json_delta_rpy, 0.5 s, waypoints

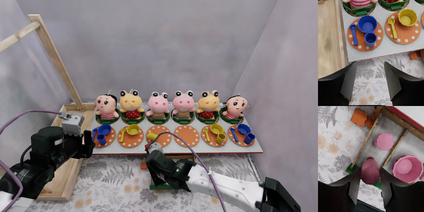R 208 -45 94, 50 28 -82, 50 -86 1, 35. L 269 246 257, 85 -14 -50, -16 -99 0, 54. Camera -68 -24 810, 70 -3 -71, -1 -100 3

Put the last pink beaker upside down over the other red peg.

{"right": {"position": {"x": 1.4, "y": 3.0, "z": -26.6}, "rotation": {"roll": 0.2, "pitch": 0.8, "yaw": 0.0}, "grip": 0.00}, "left": {"position": {"x": -0.1, "y": 0.1, "z": -0.1}, "rotation": {"roll": 0.1, "pitch": 0.1, "yaw": 0.1}, "grip": 0.60}}
